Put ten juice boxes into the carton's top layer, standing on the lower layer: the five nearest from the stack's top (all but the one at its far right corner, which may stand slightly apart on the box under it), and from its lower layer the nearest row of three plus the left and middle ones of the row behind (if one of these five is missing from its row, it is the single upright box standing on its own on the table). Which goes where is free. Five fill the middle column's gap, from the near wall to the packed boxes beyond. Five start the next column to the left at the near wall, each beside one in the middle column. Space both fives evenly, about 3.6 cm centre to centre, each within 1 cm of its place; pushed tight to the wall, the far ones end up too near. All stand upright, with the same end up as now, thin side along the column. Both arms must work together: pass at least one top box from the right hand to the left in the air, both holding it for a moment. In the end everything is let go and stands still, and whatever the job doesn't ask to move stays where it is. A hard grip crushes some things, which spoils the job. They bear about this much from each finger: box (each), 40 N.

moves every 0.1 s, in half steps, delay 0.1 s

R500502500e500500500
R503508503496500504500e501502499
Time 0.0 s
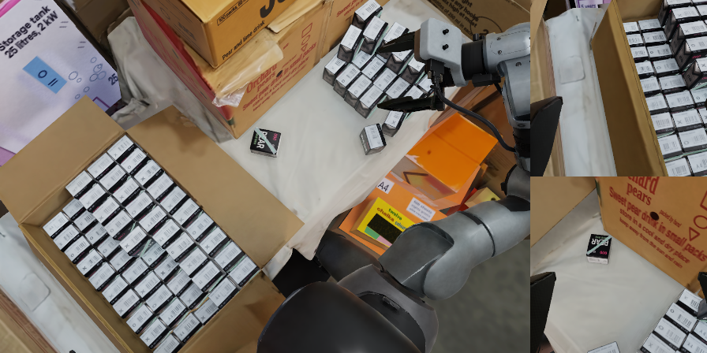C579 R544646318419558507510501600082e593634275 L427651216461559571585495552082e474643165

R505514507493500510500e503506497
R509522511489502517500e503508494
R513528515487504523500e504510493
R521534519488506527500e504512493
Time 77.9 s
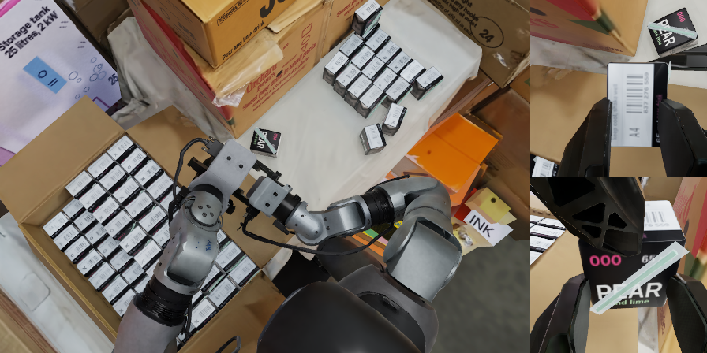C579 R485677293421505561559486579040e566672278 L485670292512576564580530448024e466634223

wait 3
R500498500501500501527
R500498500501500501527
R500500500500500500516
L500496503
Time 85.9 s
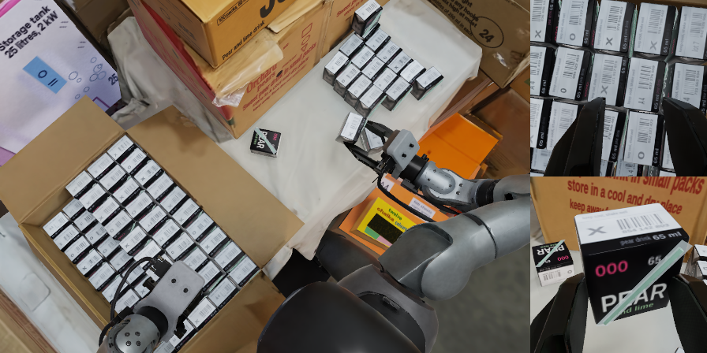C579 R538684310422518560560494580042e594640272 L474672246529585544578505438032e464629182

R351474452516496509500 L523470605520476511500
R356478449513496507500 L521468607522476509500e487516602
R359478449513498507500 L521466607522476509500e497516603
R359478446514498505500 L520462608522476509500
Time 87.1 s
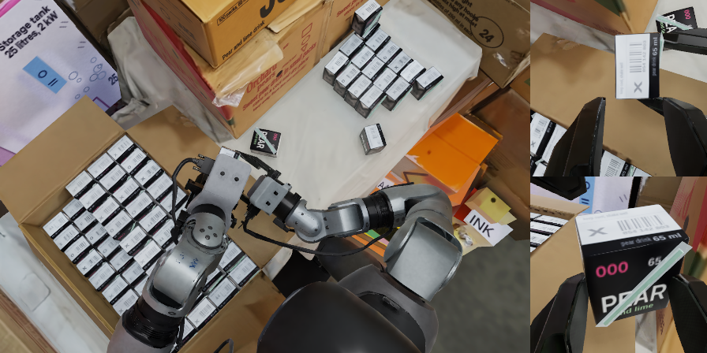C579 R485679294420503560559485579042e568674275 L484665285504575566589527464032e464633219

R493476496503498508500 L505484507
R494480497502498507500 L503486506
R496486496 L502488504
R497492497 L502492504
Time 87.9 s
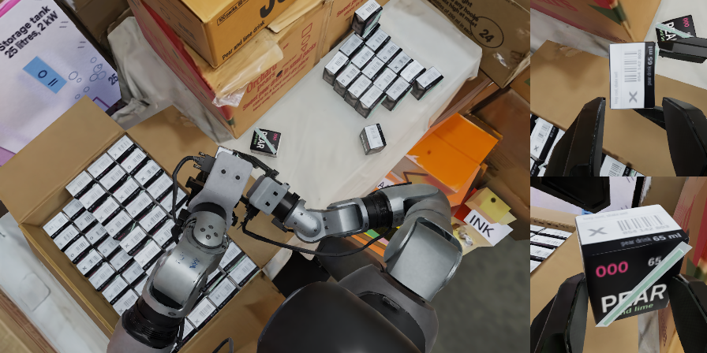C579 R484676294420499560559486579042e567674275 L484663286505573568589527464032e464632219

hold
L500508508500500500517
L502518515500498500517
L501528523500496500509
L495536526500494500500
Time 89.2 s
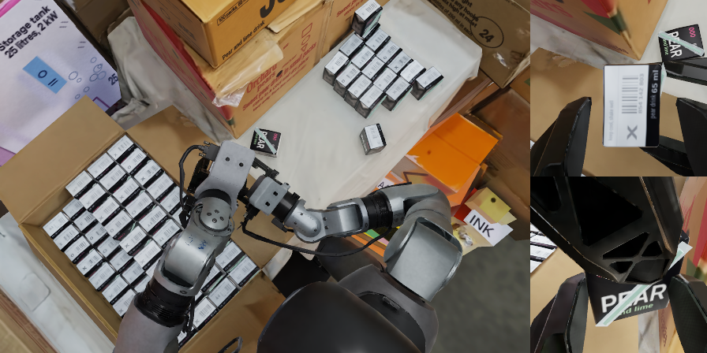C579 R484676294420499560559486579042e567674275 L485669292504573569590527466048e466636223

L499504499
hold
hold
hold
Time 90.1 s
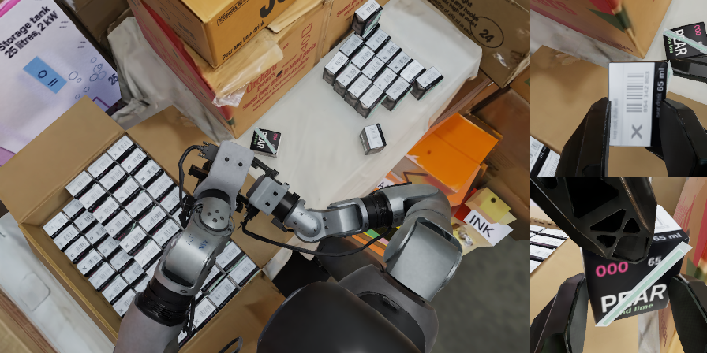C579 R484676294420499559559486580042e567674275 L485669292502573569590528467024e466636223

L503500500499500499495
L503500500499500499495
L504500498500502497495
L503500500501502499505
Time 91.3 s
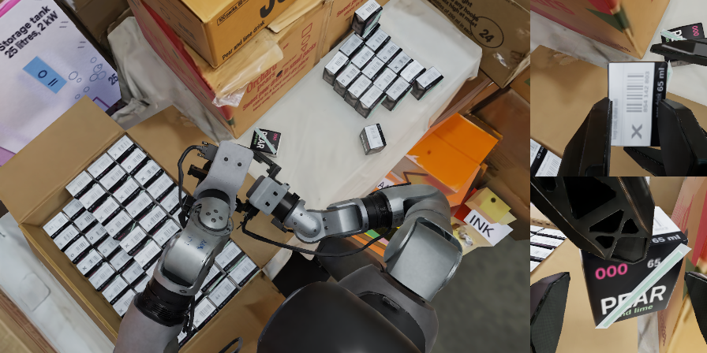C579 R484676294420499560560486579065e567674275 L485670292504573569591527467024e466636223

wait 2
R521502489
R542502479
R587504471494490489500 L490496485497500500500
R618504473491480481500 L482494470496502499500
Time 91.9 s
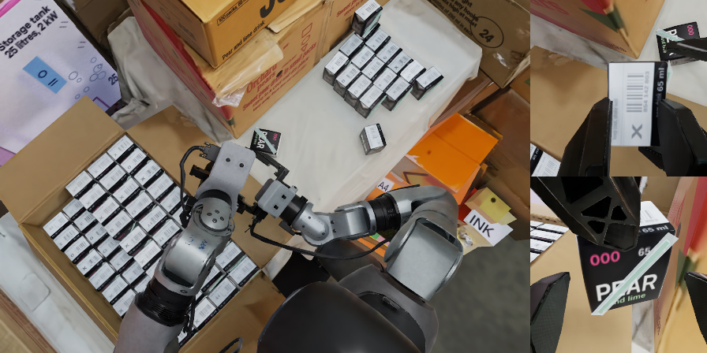C579 R489677292420501560559485579065e573670274 L485670292505573568590526466024e465636222

R633502486482468472500 L469490430491512498500
R627494501476462473500 L462484402487520496500
R624490516473460470500 L453488383484524496500
R620488526473462473500 L459490380483526495500
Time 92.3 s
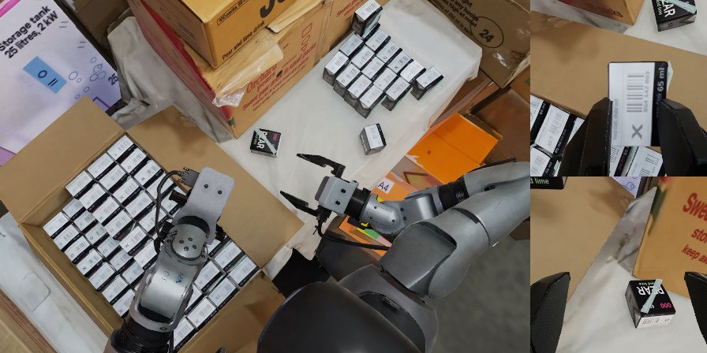C579 R516682289413527541537482591065e590641278 L479669278511578562589520459024e461633210

R613482539478462477500e453380519 L459496383486526495500
R607478550482462481500e488436486 L460502381484528496500
R608488575495466482500 L457510381483528495500
R619518572492464473500 L456512380483528495500
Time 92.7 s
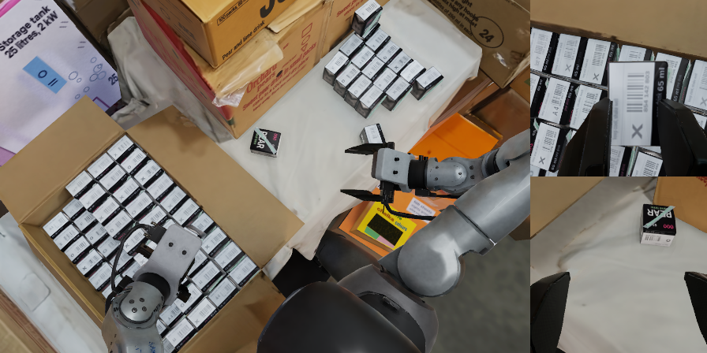C579 R538682292414550511510496599065e584619282 L470668256522583552583512446024e461630189

R626548584496478475500 L453516380483528495500
R640566594500492473500e570592456 L451514379484528496500
R630586569489510476500 L458512401486524498500
R617594535479508467500 L466510422489518498500
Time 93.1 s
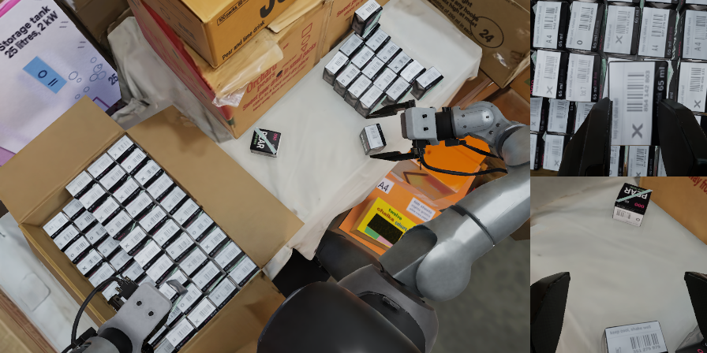C579 R551686308415552498493491599065e588629281 L462670234532586539574503433024e467629175

R574550523488508478500 L480506457493510499500
R550524511494508483500 L488504478
R533508503495506487500 L497502492
R521504506500506492500 L497502494
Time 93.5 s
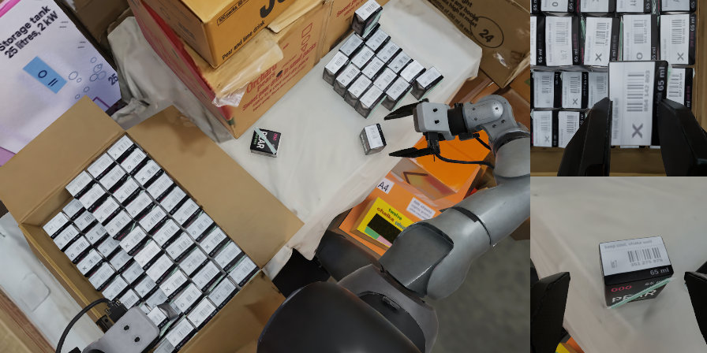C579 R561695310419559495493499600065e590640279 L459671228535587534569500428024e469629172

R519502506498506493500 L497502494
R519502506500506494500 L497502494
R514500508501506496500 L497502497
R509500505 L497502497
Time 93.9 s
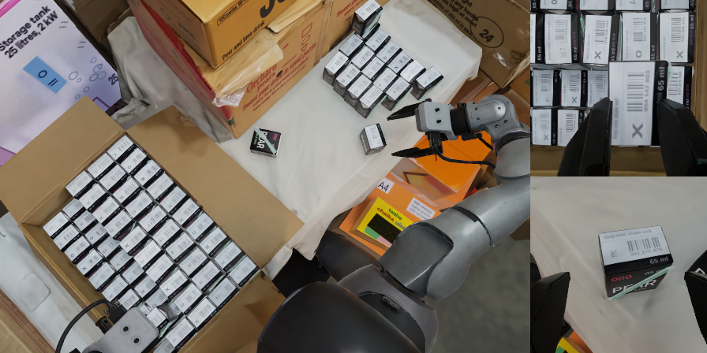C579 R563696311421561496495500600065e590640279 L459671227535587534570500428024e469629172

R504500501
hold
hold
hold
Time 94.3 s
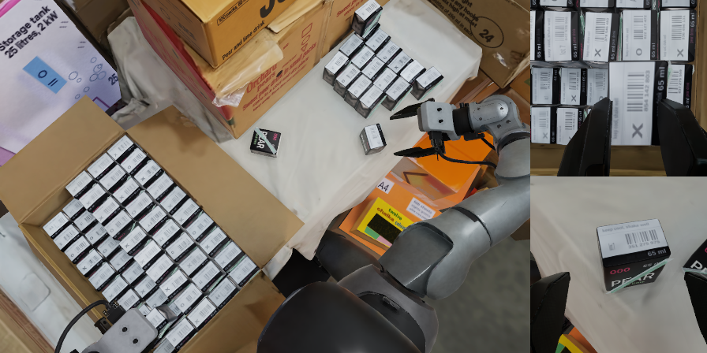C579 R564696311421562497496500600065e590640279 L459671227535588534570500429024e469629172

hold
R499512501 L500512500
R501526501500502500500 L500524500
R504544501499506499500 L500540500
R510558495496508496500 L500550503
R494554497497506494500 L506554505499502499500
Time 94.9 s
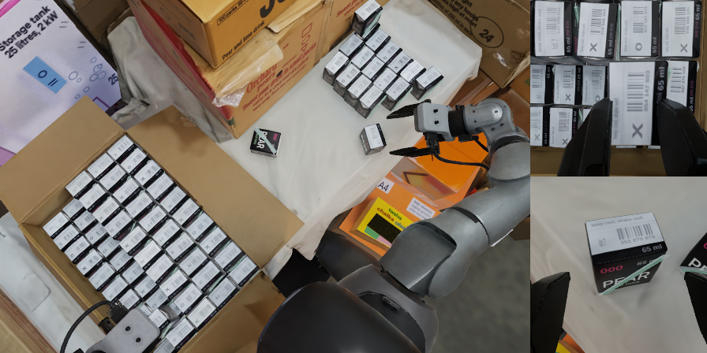C579 R563700312420560500499498600065e590645279 L459676226535588533570498429024e469630172

R481546496497504494500 L507552507497502497500
R469530496 L509542505497500497500
R456518495 L506534503497500497500
R460510493 L504526501
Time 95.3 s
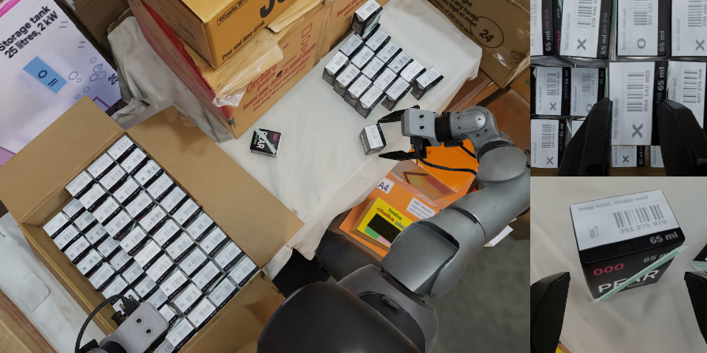C579 R559707312421561502502499600065e588649279 L460685227537587531570496429023e468632174

R466508493 L504522501
R476506494 L501516501
R481504496 L501512501
R490502496 L501506501
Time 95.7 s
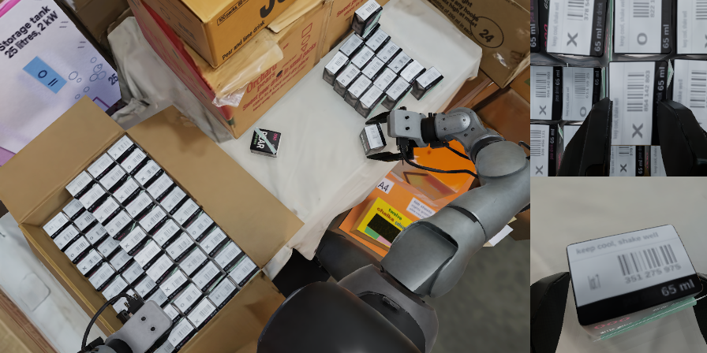C579 R554707312421562502502499600065e588647280 L460688226538587530570495429023e467633174

R494502497 L501504501
R497502497
R497502497
R497502497
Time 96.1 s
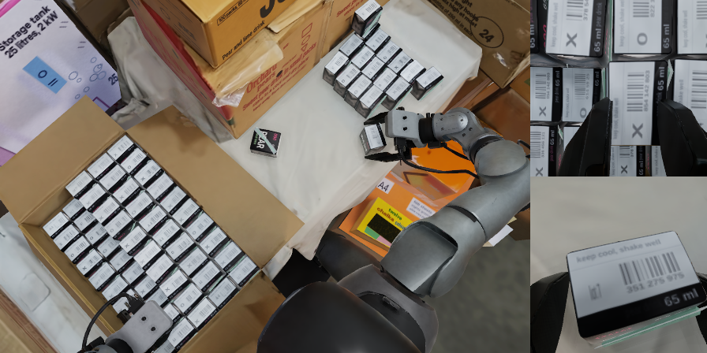C579 R553708312421562502502500600065e588646281 L460689227538587531570495428023e467633174

R497502497
hold
hold
hold
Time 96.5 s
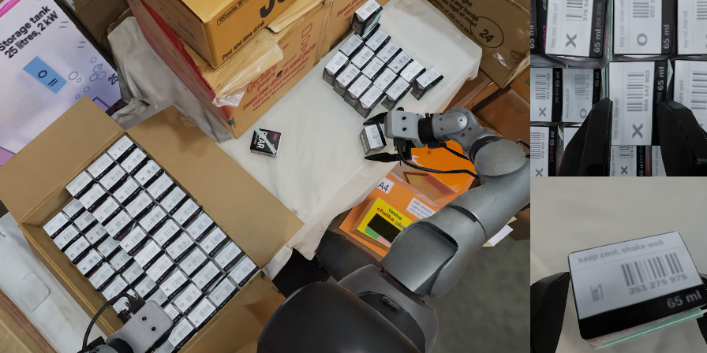C579 R553708312421562501501500600065e588646281 L461689227538587531570495428023e467633174

hold
hold
R500500500500500500470 L500502500500500500514
R500500500500500500470 L500502500500500500510
R500500500500500500483 L501500499500500500505
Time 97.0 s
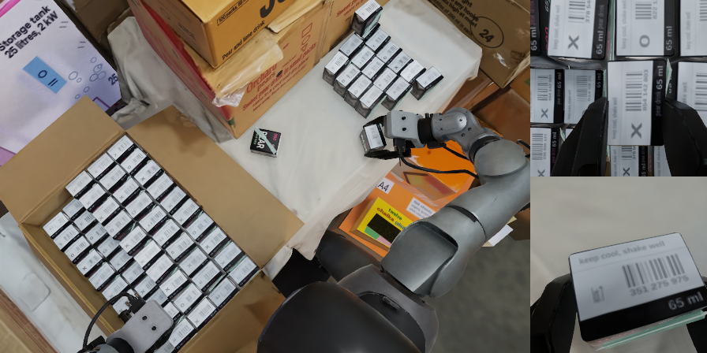C579 R553708312421562501501500600049e588646281 L460689227537587531570496428030e467633174

R500500500500500500491
R500500500500500500491
R500500500500500500491
R504488501 L500474500
R508476500500502500490 L499452501
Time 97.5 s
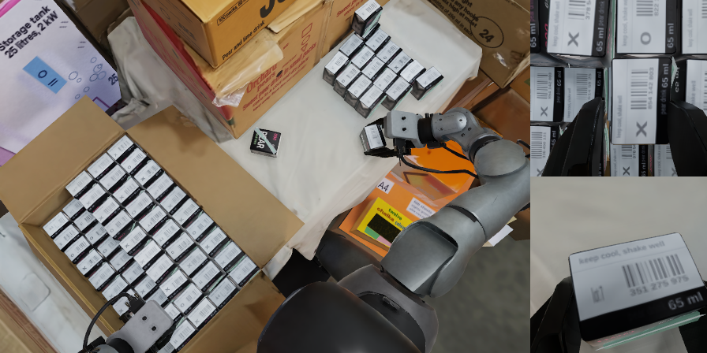C579 R553708311422562501501500600045e588646281 L460689227537588531570496429033e467633174

R506470503501512501490 L505430515503498500500
R495468506504520504490 L513422531506496500500
R480472506503530506490 L528434561510494504500
R473476505503538506490 L537450586514492505500
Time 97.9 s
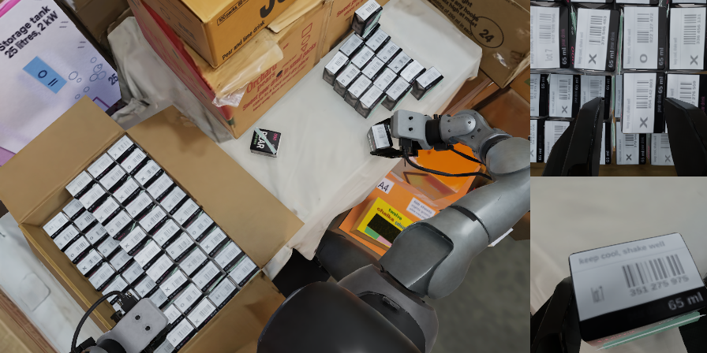C579 R555704311423564507509500600045e589639281 L461678230535588533571498429033e467631175

R465482506500550506490 L551462618519490509500
R461486504500560506490 L555466635522486509500
R458490502500566506490 L558468644522486512500
R459494500502566504490 L554468642523482513500
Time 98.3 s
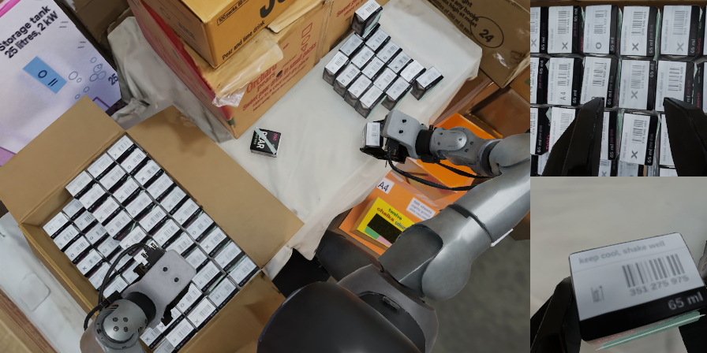C579 R550701312429563530538499592045e588631282 L471671252529585544573511432033e462631187

R460500499500566503490 L551464642523482513500e493516638
R465504497499564501490 L547464644525480512500e513518642
R474510493497548500490 L532464619522480512500
R487516491496532499490 L518468593517482511500
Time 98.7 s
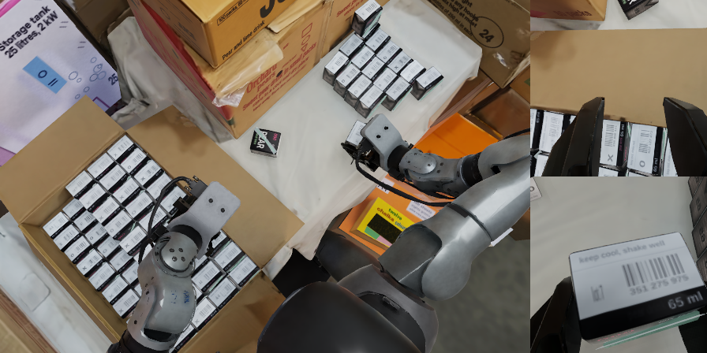C579 R544701313445561557571498571045e587631283 L482666277520580557576524439033e461633211

R497518492499516499490 L502478551510488507500
R498520493497508500490 L497486524506494503500
R498522493 L493488507
R498524496 L499488507
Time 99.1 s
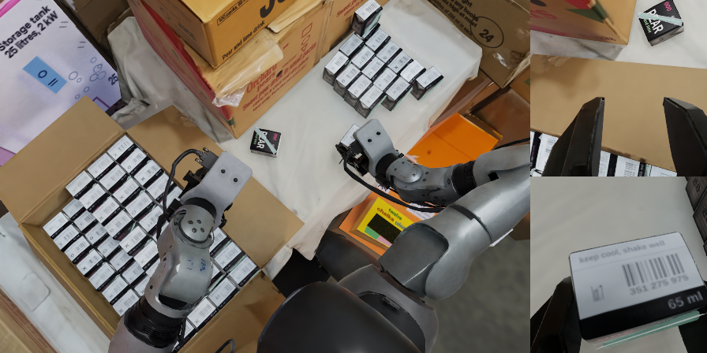C579 R543704312452562562579499562045e589636281 L484664286514578561579529445033e464633220

R500522494 L500488506
R498518496 L500488506
R498514496 L502492504
R496512496 L500494503
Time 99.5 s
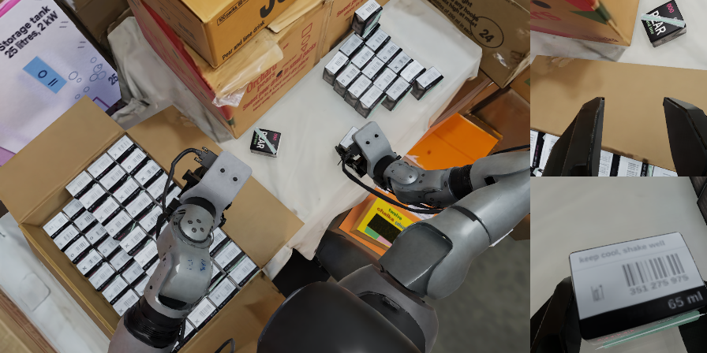C579 R543708312453562562579499561045e590640280 L484664286514577562579530446033e464633220

R497506494
R498506493
R500506492
R498504493
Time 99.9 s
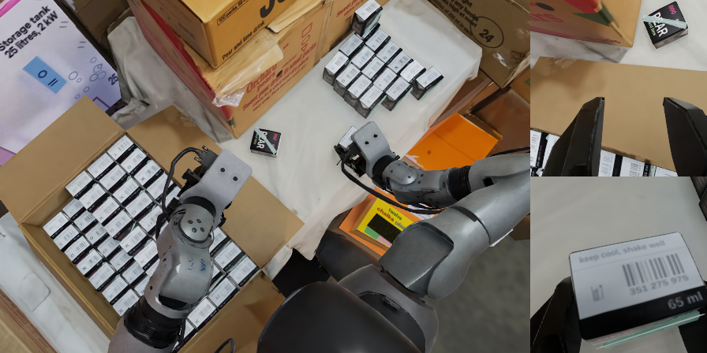C579 R543708313452561563579499561045e590641279 L484663286513577563578530446033e464633220

R498504493
R498504493
R498504493
R498504493
R498504493499498499528
R498504493499498499528
R497500494499498501518
R496500496
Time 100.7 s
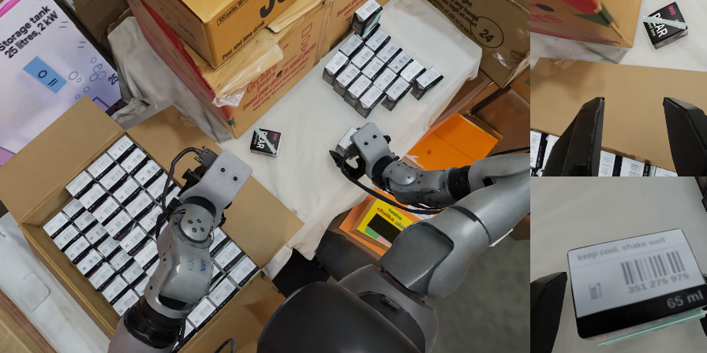C579 R543709312452562562579498562070e590641279 L484663286514577563578530446033e464633220

R497500497
hold
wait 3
R501498499506496505500
R503498497510492510500
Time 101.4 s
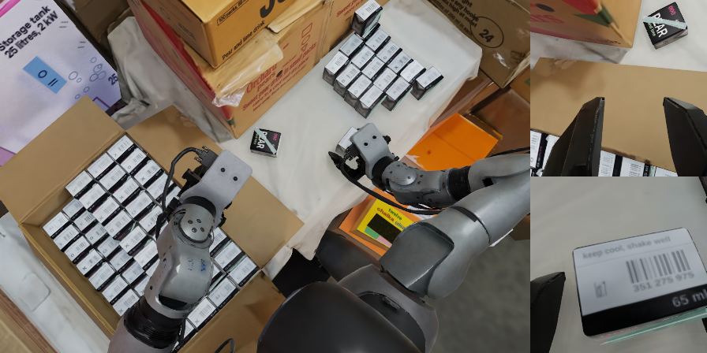C579 R542709312451562562578499562071e590642279 L484663286514577563578530446033e464633220

R507496495519486518500
R508494494526480522500
R510494493529478524500
R510494493531474526500
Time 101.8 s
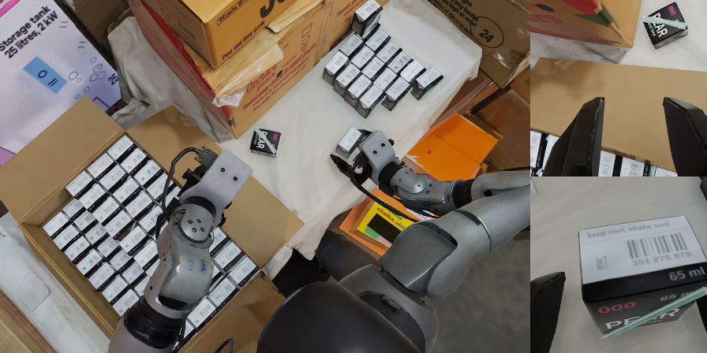C579 R543708311440548564573501568071e592647274 L484663286514577563578530446033e464633220

R508494494525478520500
R511494494520484513500
R508496497512490505500
R506498500506496503500
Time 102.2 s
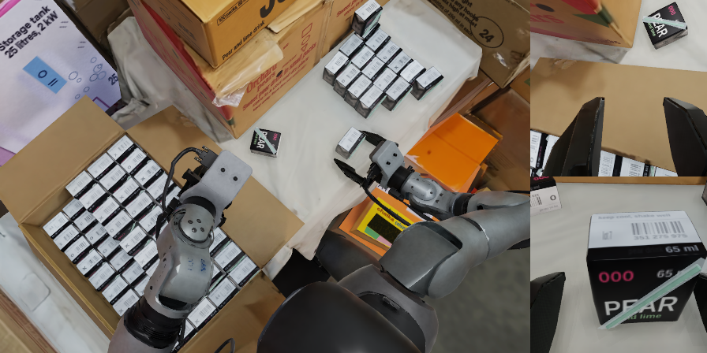C579 R543708309427531561564500576071e592654268 L484663286514577563578530446033e464633220

R504500501
R504500501
R504502501
R503502503
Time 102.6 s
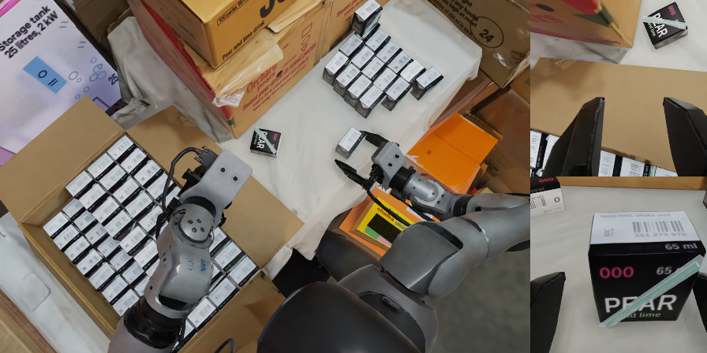C579 R543707309426529561563500577071e592655267 L484663286514577563578530446033e464633220

R503502503
hold
hold
R501500501500500500465 L500500500500500500516
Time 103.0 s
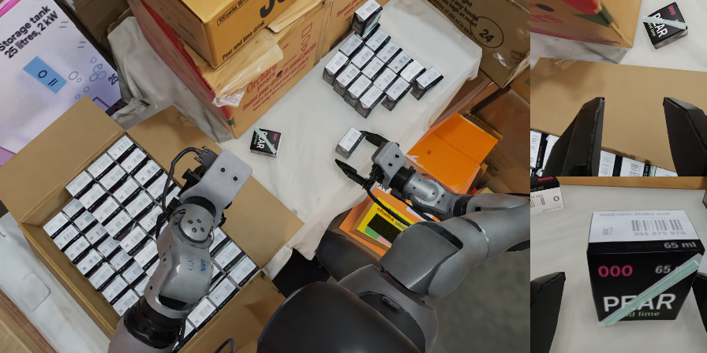C579 R544708309426529561563499577071e592655267 L484663286514577563578530446033e464633220

R500500500500500500465 L500500500500500500516
R500500500500500500478 L500500500500500500509
R500500500500500500493
R500498500500500500495
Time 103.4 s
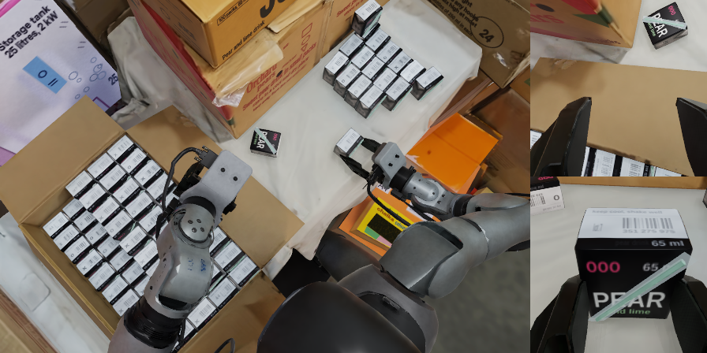C579 R544708309426530560563499578040e592655267 L484663286514577563578530446048e464633220

hold
hold
R505480494500500500506
R512462490
R502446486
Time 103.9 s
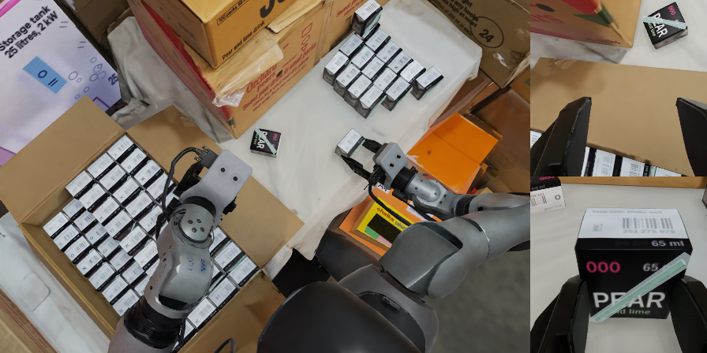C579 R545706308426531560563499578040e593653267 L484663286514577563578530446049e464633220

R487438485505500507500
R460440482509498508500
R437442480510498510500
R400446476515494511500
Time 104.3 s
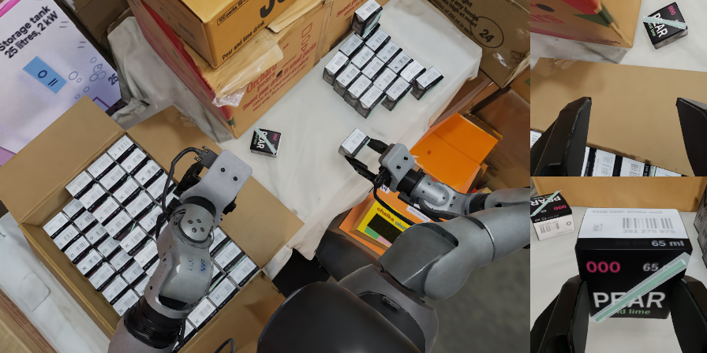C579 R543697306426528562564498577040e595646269 L484663286514577563578530446049e464633220

R376450472517494511500
R362450470520494511500
R363454469520494508500
R366456466519494506500
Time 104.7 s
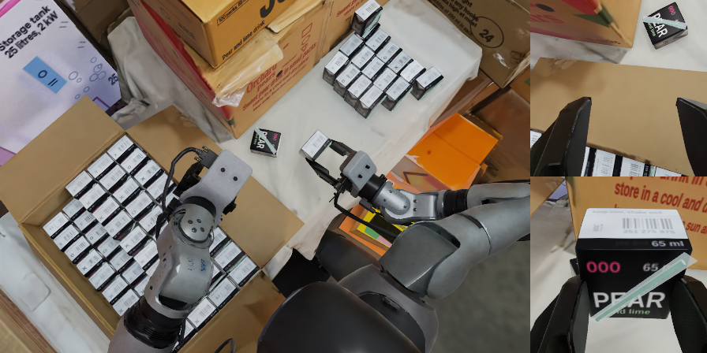C579 R521688302423516562562495578040e591652271 L484663286514577563578530446049e464633220

R367460467519496506500
R368458466519496506500
R370460467520496505500
R394468473516496504500
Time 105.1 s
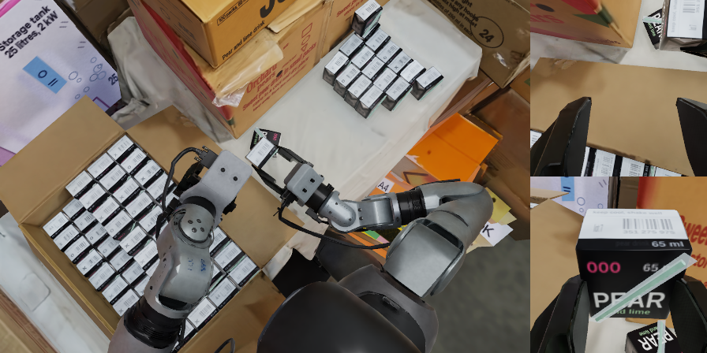C579 R496680298421505561561491579040e579666275 L484663286514577563578530446049e464633220

R419476479514496502500
R460490490508500500500
R483490495 Le498490496
R496490499 Le498490496
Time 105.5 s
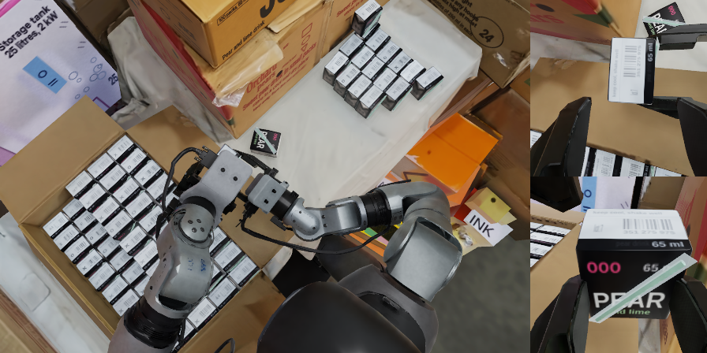C579 R483678295420501560559487579040e566674276 L484663287513576563578531446049e464633220

R494486497 L501504499
R494486497 L501506499
R494484497
R496488499
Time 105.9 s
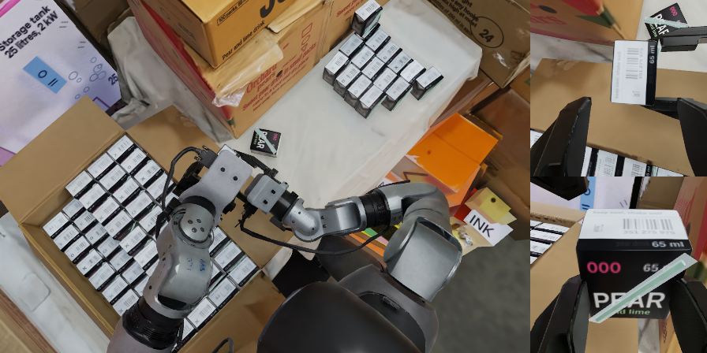C579 R483678294420501560560486579040e566674276 L484663287513576563578531446049e464632219

R497490497
R499492499
R499496499
hold
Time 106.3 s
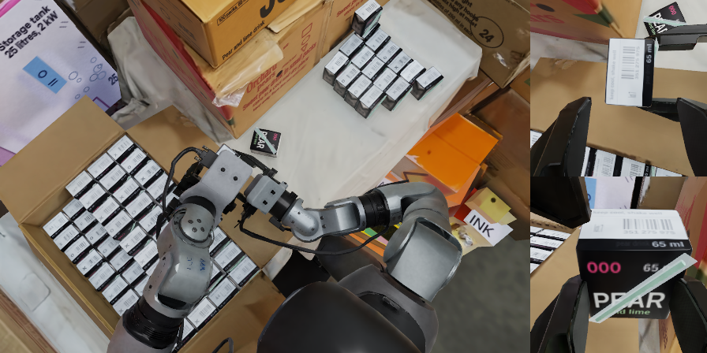C579 R483676294420499560560486579040e566674276 L484663287513577563578531446049e464632219

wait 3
L502508507500502500500
L503518517500504500500
L505526524499506501500
L504530528500506503500
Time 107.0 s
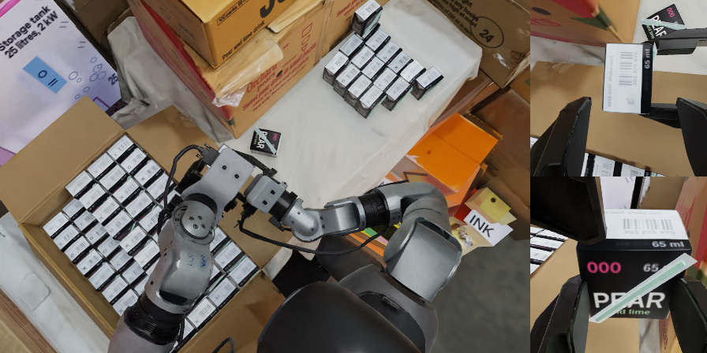C579 R483676294420499560560486579040e566674276 L484665288515577562578530445049e464632220

L502528524
L502522518499504501500
L500512508
L499506504
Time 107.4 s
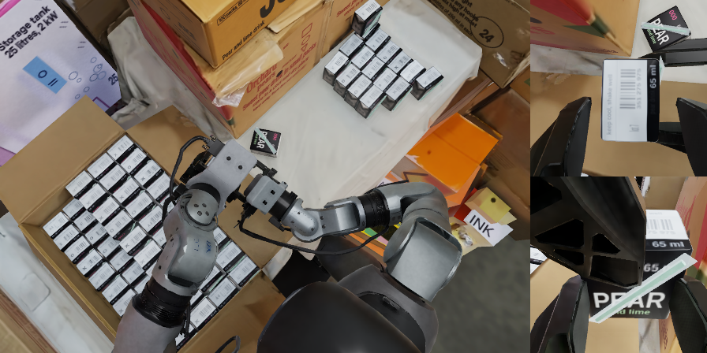C579 R483676294420499560560486579040e566674276 L485669292516577562576530442049e466634223

hold
hold
hold
hold
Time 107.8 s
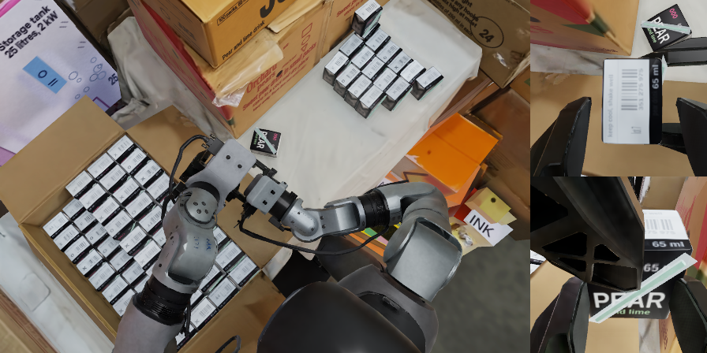C579 R483676294420499560560486579040e566674276 L485669292516577561576530442049e466634223

L501500501501500501470
L501500501501500501470
L501500501500500500482
L504502498499500499494
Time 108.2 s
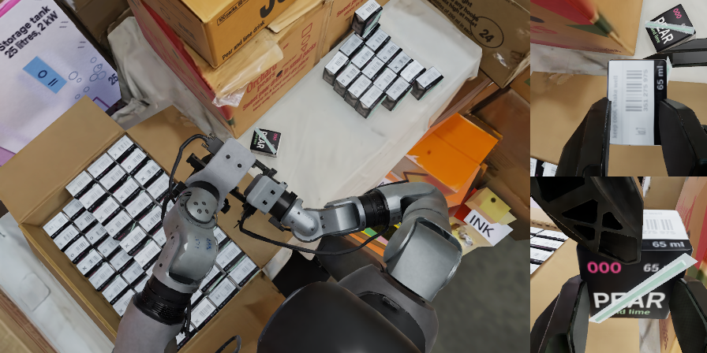C579 R483676294420499560560486579040e566674276 L485669292515577562576531443024e466634223

L504502498499500499495
L501500499500500500495
L504500498499500499495
L503500500499502499505
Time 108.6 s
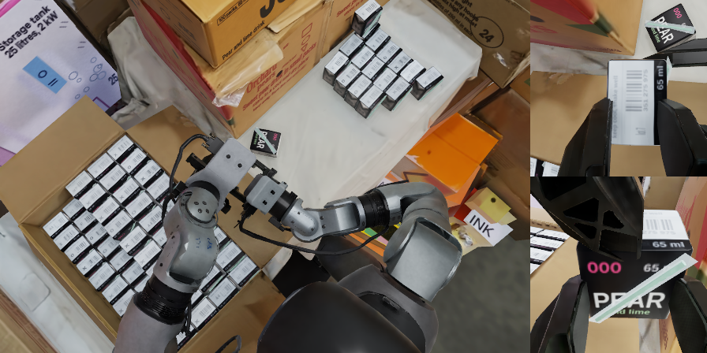C579 R483676294420499560560486579040e566674276 L485669292515577562576531443023e466634223

L501500499
hold
hold
hold
